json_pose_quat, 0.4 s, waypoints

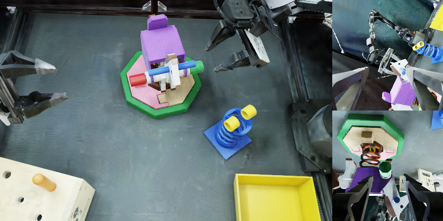R 134 -143 168, -15 66 -73, -96 -27 -5, 51. L -6 163 269, -1 -100 9, -36 -8 -93, 52. Camera -261 -11 699, 44 -4 -90, 1 -100 5
{"right": {"position": [0.134, -0.143, 0.168], "rotation": [0.239, -0.748, 0.554, 0.276], "gripper": 0.051}, "left": {"position": [-0.006, 0.163, 0.269], "rotation": [0.140, 0.120, -0.665, 0.724], "gripper": 0.052}}

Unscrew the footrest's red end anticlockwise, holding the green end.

{"right": {"position": [0.134, -0.140, 0.175], "rotation": [0.245, -0.746, 0.553, 0.280], "gripper": 0.050}, "left": {"position": [0.035, 0.125, 0.221], "rotation": [-0.022, 0.072, -0.687, 0.723]}}
